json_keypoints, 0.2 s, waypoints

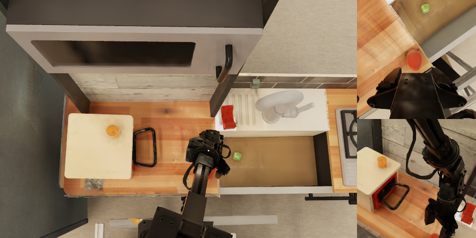R 201 -113 214, -26 -13 -96, -52 -81 25, 50. Camera 151 0 997, 21 -5 -98, 0 -100 5
{"arm": {"points": [232.3, -97.1, 328.8, 219.2, -84.0, 205.2, 182.7, -141.0, 222.8]}}

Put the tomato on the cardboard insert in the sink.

{"arm": {"points": [228.7, -91.9, 321.2, 214.0, -78.6, 197.7, 177.9, -136.6, 216.0]}}
